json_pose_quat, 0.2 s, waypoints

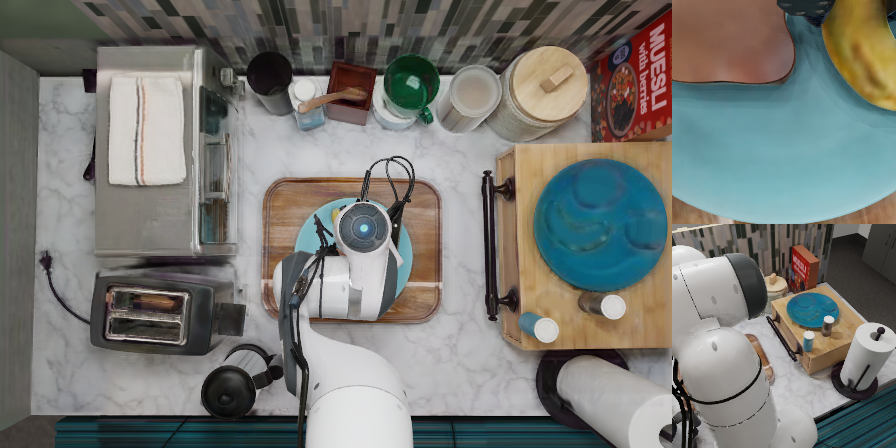R 514 9 39, 0 -1 -100, 99 -16 0, 35. Camera 482 39 1088, 5 1 -100, 0 -100 -1
{"arm": {"position": [0.514, 0.009, 0.039], "rotation": [0.001, 0.761, 0.648, -0.003], "gripper": 0.035}}

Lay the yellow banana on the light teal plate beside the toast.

{"arm": {"position": [0.515, 0.010, 0.038], "rotation": [0.002, 0.761, 0.649, -0.002], "gripper": 0.000}}
